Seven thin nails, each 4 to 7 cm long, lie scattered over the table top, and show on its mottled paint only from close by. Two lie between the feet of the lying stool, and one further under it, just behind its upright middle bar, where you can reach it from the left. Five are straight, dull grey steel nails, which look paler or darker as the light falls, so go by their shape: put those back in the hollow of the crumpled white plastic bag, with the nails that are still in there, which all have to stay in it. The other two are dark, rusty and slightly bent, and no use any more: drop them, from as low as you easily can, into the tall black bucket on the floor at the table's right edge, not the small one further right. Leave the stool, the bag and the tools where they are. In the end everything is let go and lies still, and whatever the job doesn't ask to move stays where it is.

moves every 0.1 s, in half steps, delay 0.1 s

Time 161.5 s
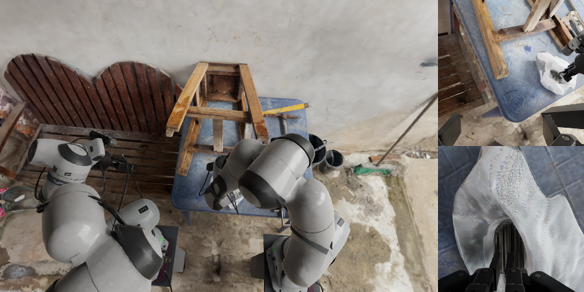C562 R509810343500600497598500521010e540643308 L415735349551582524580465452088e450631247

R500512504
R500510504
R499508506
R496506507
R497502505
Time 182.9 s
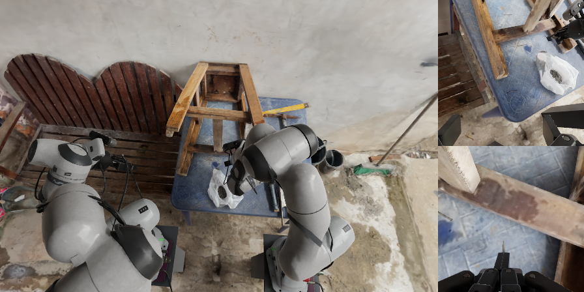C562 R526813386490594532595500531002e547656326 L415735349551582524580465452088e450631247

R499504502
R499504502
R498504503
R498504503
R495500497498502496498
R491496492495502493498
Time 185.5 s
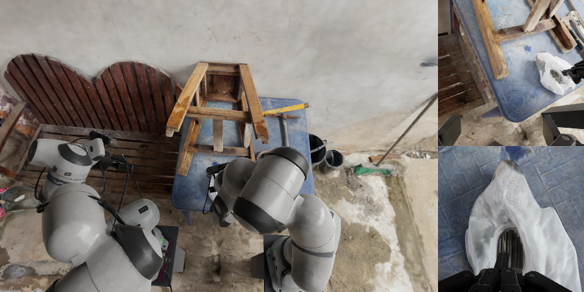C562 R509803344497598521597498524001e534640295 L415735349551582524580465452088e450631247

R490528513504506505498
R488524514503506506498
R487524511503506506498
R489524512503506506498
R490524510501506505498
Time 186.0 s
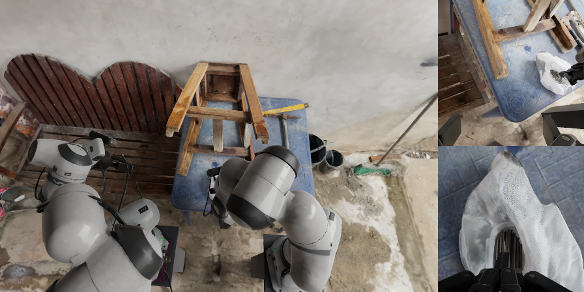C562 R509808345497598522597497523001e530645298 L415735349551582524580465452088e450631247

R490522510501504505498
R488514509501504505498
R487510511503504506498
R488506509503504506498
R488504509502504508498
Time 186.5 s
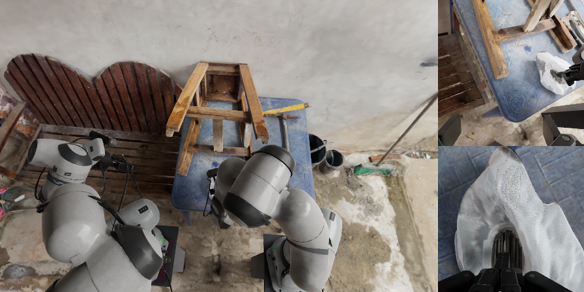C562 R509810345498598522597497523001e529646299 L415735349551582524580465452088e450631247

R489502507502504508498
R489502507500504507498
R493502508501504505498
R494502506
R496502502
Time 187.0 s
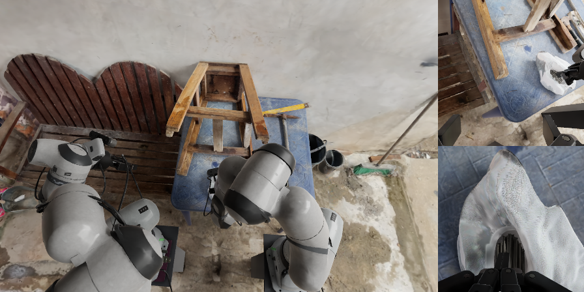C562 R508810346495597523598500521001e529647301 L415735349551582524580465452088e450631247

hold
hold
hold
hold
hold
R500498500500500500514
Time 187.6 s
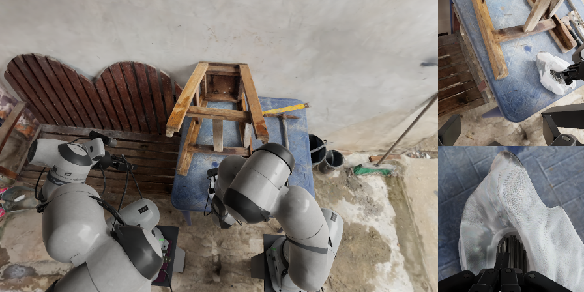C562 R508811346495597523598500521001e529648301 L415735349551582524580465452088e450631247

R500498500500500500509
R500498500500500500508
hold
hold
hold
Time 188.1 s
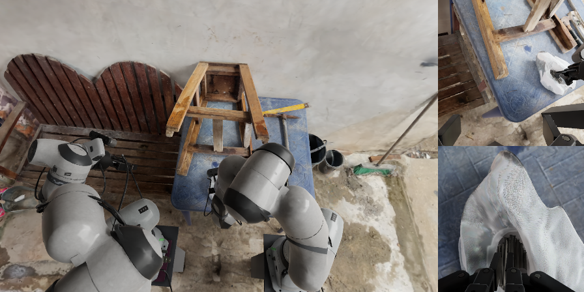C562 R508810346495597523598500521010e530646301 L415735349551582524580465452088e450631247

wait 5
R500482500
R500464500
R498436508500498500500
R499414513499496497500
R492416530498490496500
R484426544495486497500
R485446542495486497500
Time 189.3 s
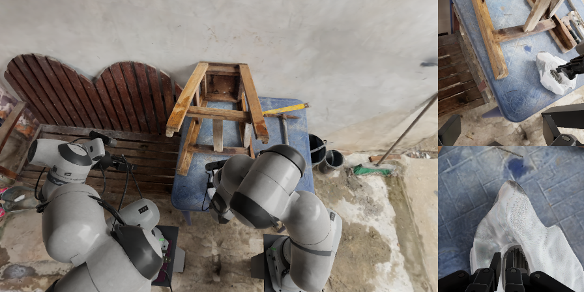C562 R504800352493597524597501523010e534641297 L415735349551582524580465452088e450631247

R483462557496484495506
R482472568498480496506
R483480566498482496500
R481492574498480496500
R475504576497478494500
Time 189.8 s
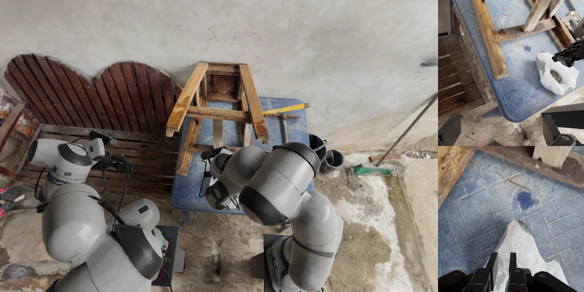C562 R500793365491596525595501531016e539639299 L415735349551582524580465452088e450631247

R470512573497478494500
R471538571499478495505
R472560569500476493505
R478572563500476493500
R483584562504478498500
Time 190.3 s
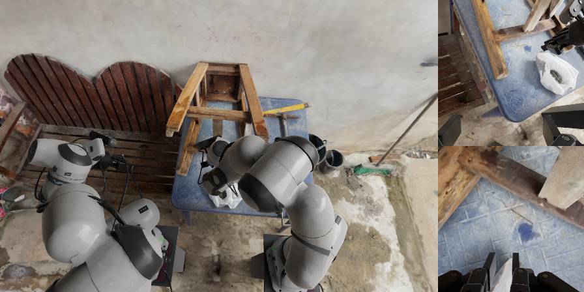C562 R496797379489596525590499543021e539645308 L415735349551582524580465452088e450631247

R485584558508480502500
R488578553511482504500
R490562538510486503500
R490552529512486507500
R489544524514488508500
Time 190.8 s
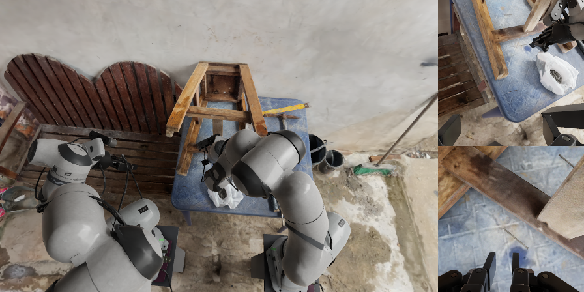C562 R495807387484594530587499549021e537655318 L415735349551582524580465452088e450631247

R493540521513488510500
R498538520512490507500
R498534520511492509500
R497530517511492509500
R496528516513492510500
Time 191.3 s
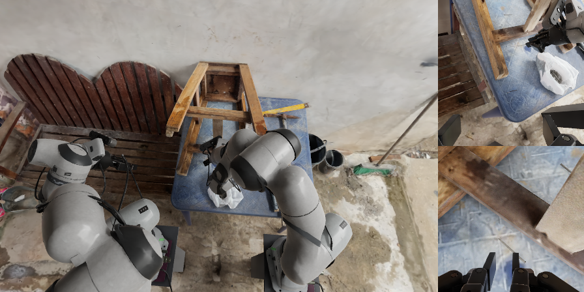C562 R496811390479591536586500551021e537660324 L415735349551582524580465452088e450631247

R496528514514492508500
R497528512512492507500
R496524507507492504500
R494518506503494502500
R493512505504494500500
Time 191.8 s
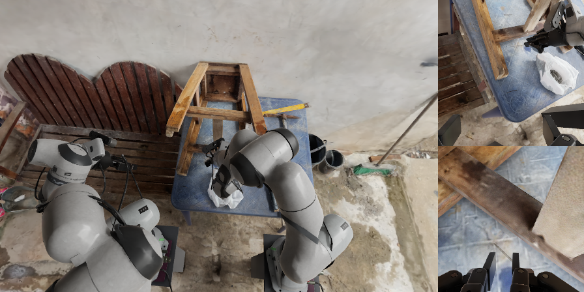C562 R496814391474588540585501553021e537665327 L415735349551582524580465452088e450631247

R493508505503494499500
R493508500503494499500
R495510501
R497510501
R499508502
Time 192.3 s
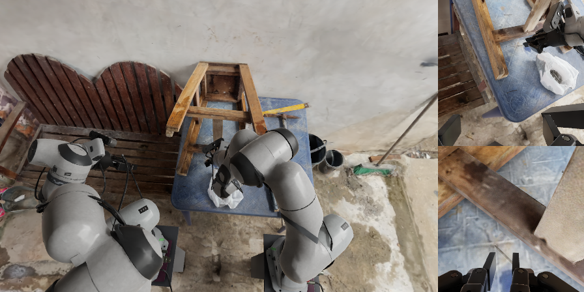C562 R495814392473587541584500554021e537666328 L415735349551582524580465452088e450631247

R501504503
hold
hold
hold
hold
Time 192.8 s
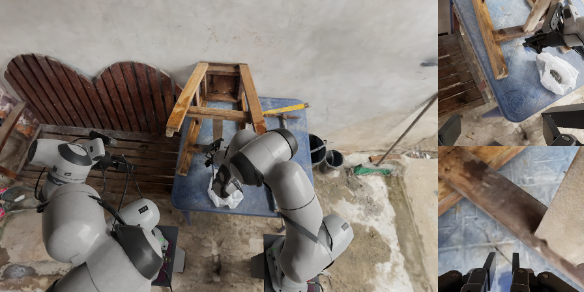C562 R495815392473587541583500555021e537668329 L415735349551582524580465452088e450631247

hold
R499510506
R497520512
R496528514
R496534514502500501500
R497534510
R496530507
R497524505
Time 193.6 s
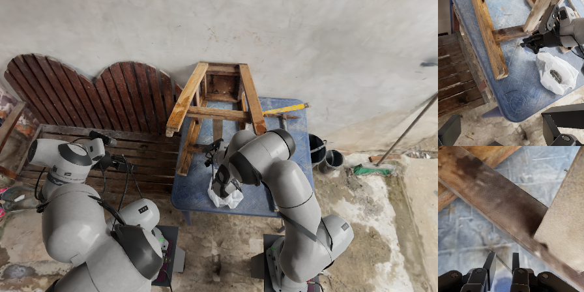C562 R495820394473587541584500555021e537671330 L415735349551582524580465452088e450631247

R497516505
R497510501498500499500
R498504496
R497502489493500496500
R498502483490498494500
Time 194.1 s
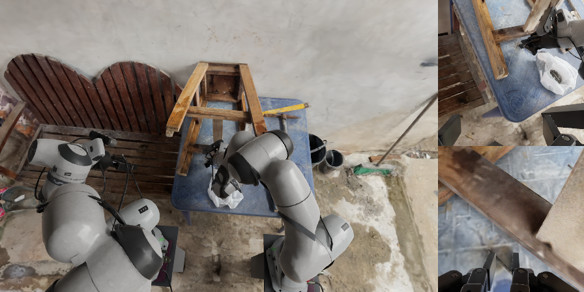C562 R495821394472587541584500555021e536673331 L415735349551582524580465452088e450631247

R499504478487498490494
R498502476485498489494
R500502477487498490495
R496502475485498489500
R495502472485498489500
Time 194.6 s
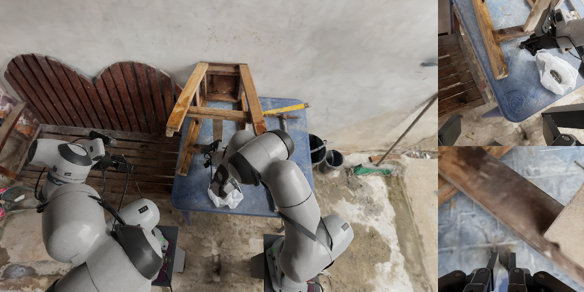C562 R494821393474589538583500556015e537672330 L415735349551582524580465452088e450631247

R498502476487500490500
R499502478489500491500
R501502482492500493500
R503502483492500493500
R503502483492500493500
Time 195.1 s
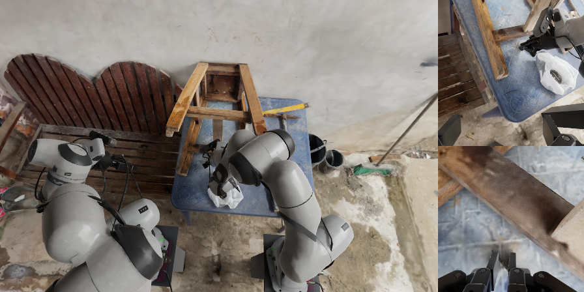C562 R493822392475590535583501556015e537670330 L415735349551582524580465452088e450631247

R503502483492500493500
R504502486494500494500
R504502489
R504502493
R507502495
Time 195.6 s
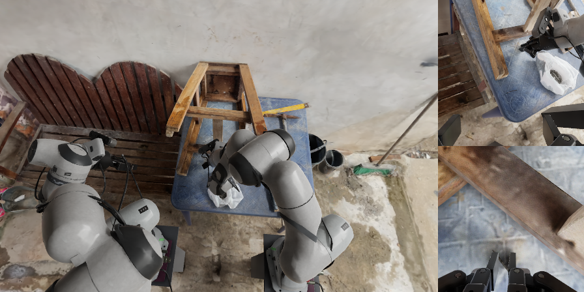C562 R492822390477592532582501557015e536669329 L415735349551582524580465452088e450631247

R508502498
R508502498
R508502498
R506502497
R505502499
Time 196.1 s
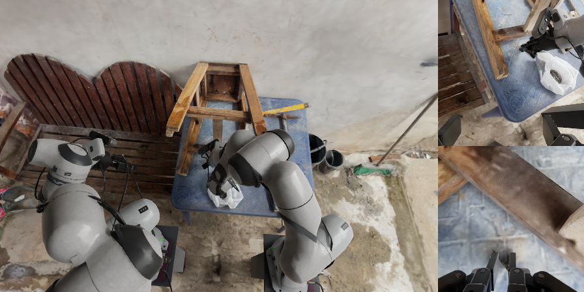C562 R493822390478592532582500557015e536669329 L415735349551582524580465452088e450631247

R504502500
hold
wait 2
R502494501501498498505
R502488501500496496505
R500486500501484487505
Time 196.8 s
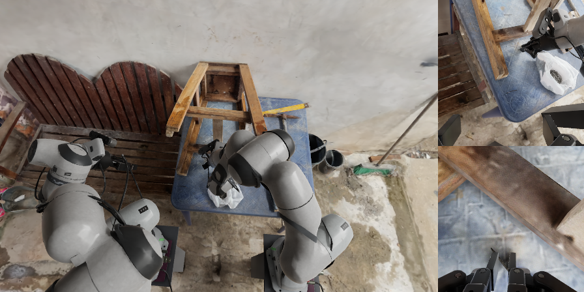C562 R494822389479592532582499557020e535668327 L415735349551582524580465452088e450631247

R496482500499472478500
R491482499497462473500
R487480502496456470500
R483480509494452471500
R482480515491450472500
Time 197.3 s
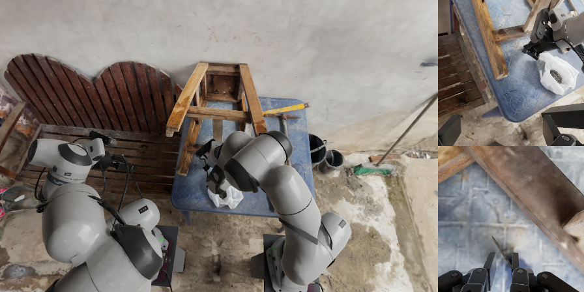C562 R495821387489596525571490570021e533666324 L415735349551582524580465452088e450631247

R481480517490448473500
R482482520489448475500
R483484518485446478500
R481486517482446478500
R478488518480448482500
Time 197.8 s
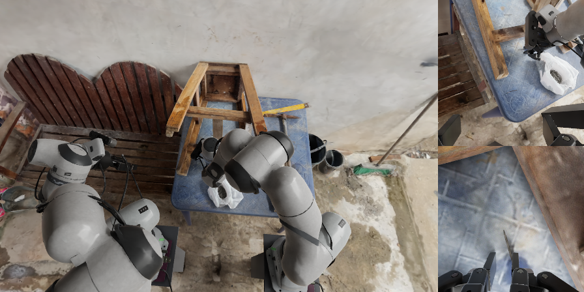C562 R495821385501599514545487588021e534664323 L415735349551582524580465452088e450631247

R478490522478450485500
R478494527479452488500
R478500531478452490500
R477508533483462493500
R476516534489472498500
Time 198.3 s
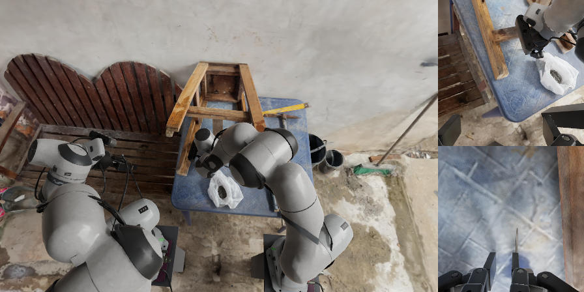C562 R496820384511599500520498598021e537665326 L415735349551582524580465452088e450631247

R477518533495480501500
R477516528498486503500
R477510528500490504500
R477508528500492504500
R477508528501492505500
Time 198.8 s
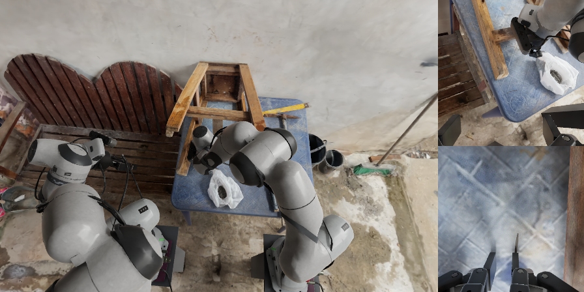C562 R495821385513599498516500599021e537667328 L415735349551582524580465452088e450631247

R477508528501492505500
R478508527501492505500
R478508527501492505500
R481508526501494505500
R486508520500496504500
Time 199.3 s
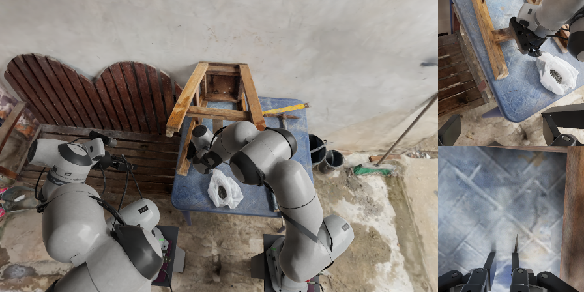C562 R494821387512599498513500599021e538668329 L415735349551582524580465452088e450631247

R489508515
R491508511
R493508508
R494508506
R495508504
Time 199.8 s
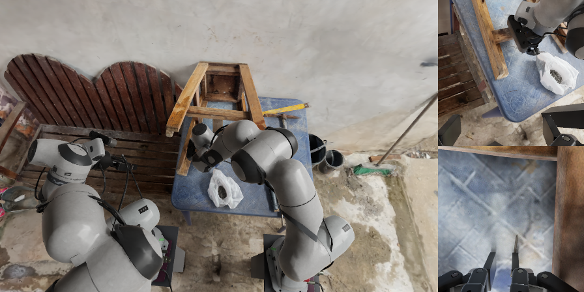C562 R493822388511599498512501599021e539669330 L415735349551582524580465452088e450631247

R496508502
R496508502
R496508502
R496506502
R496506502
R496506502
R496506502
R496506502
R496506502
R497500501
R500492500
R499488502503502502500
R498486503505504503500
R495486509512512507500
R491488516517520510500
R493488512518520508500
R501488505513516505500
R505486503511510502500
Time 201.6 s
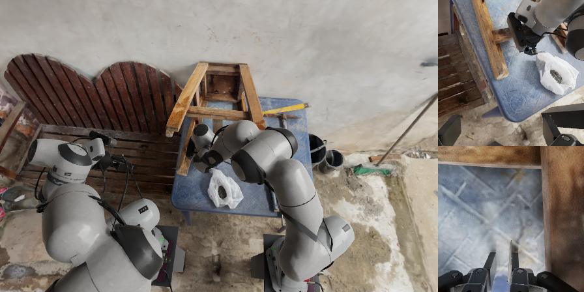C562 R491822390507600502519497598020e538669330 L415735349551582524580465452088e450631247

R505484503509506501500
R508484502509506501500
R508484502509504501500
R508484502507504500500
R507484500
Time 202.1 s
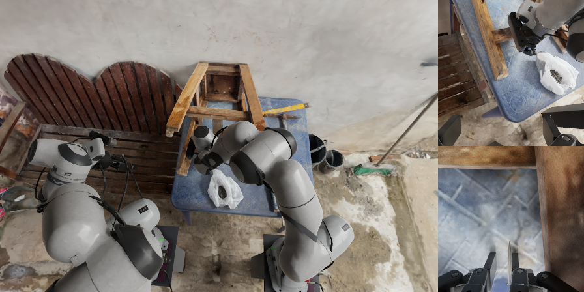C562 R491822390506600505522494597020e538668329 L415735349551582524580465452088e450631247

R505484499
R502488497
R500492493
R500496493
R499500495
